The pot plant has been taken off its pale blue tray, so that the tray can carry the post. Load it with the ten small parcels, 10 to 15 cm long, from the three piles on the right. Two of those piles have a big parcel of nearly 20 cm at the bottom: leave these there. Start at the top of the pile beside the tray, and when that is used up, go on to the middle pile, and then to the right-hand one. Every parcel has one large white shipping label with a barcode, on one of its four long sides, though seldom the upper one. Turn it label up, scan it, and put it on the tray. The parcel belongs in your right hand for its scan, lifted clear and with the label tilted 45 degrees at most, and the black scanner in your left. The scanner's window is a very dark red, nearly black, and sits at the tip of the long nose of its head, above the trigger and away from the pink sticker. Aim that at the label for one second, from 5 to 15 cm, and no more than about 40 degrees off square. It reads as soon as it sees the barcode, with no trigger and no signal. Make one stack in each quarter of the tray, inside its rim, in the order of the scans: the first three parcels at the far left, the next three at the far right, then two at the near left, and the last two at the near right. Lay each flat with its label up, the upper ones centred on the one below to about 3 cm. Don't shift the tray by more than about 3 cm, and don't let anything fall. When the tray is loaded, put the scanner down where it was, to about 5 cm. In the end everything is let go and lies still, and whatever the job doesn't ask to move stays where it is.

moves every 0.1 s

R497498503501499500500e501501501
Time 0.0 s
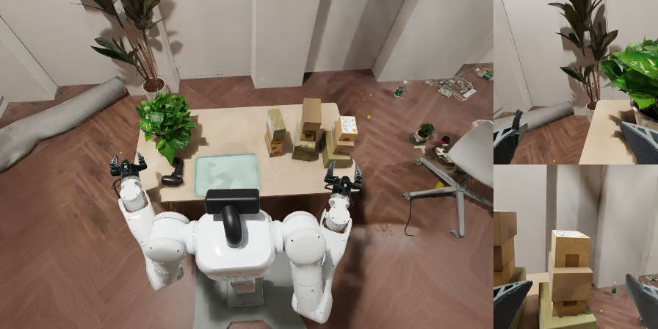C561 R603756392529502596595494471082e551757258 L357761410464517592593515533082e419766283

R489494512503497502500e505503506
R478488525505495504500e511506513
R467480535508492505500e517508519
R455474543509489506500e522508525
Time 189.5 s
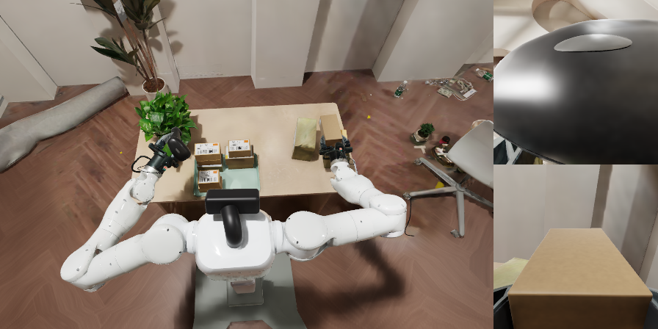C561 R595768439494513599599487508074e607705317 L423730411545493589554582479050e374719278

R440492517501478490490
R440494512497477490490
R441496507493476490490
R442497501489476489490
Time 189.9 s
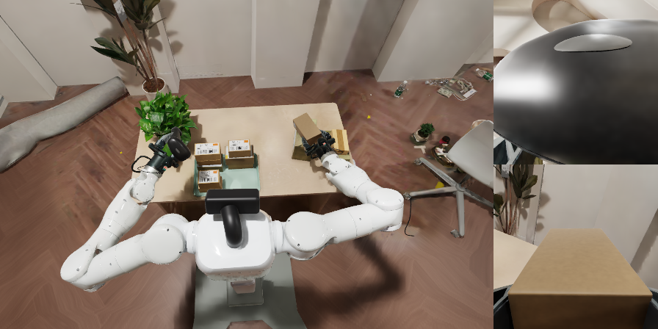C561 R571770441464526589587476542074e605704322 L423730411545493589554582479050e374719278

R444498497486476488490
R450498492483478485490
R454499488480479482490
R460498484480481479490e493490517
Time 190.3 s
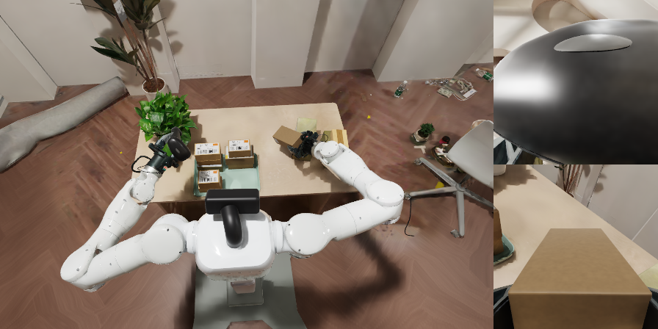C561 R552774434450561562562475574074e603700327 L423730411545493589554582479050e374719278

R466500481480482477490e490489523
R475502477481485476490
R481505474482486474490
R490504470483487473490
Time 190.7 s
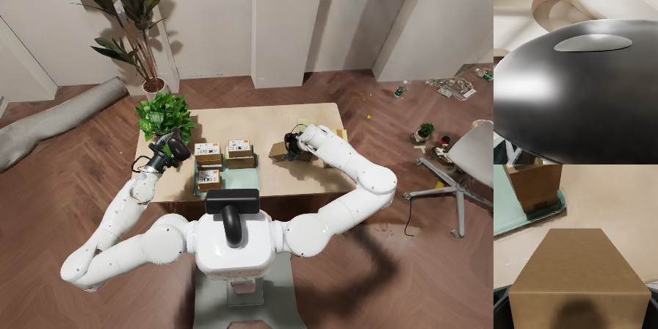C561 R545779422469590530537483591074e598694337 L423730411545493589554582479050e374719278

R497505467483487471490
R508505465484488471490
R515505464485488473490
R518509470488490479490
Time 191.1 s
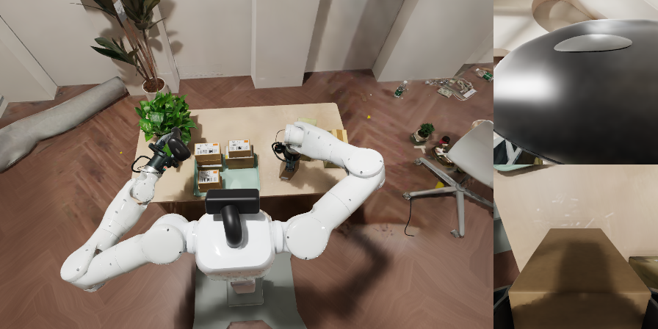C561 R549782408502600506518494598074e590686346 L423730411545493589554582479050e374719278

R517512477491493484490
R512515487495496490490
R505515495498498496490
R502511499
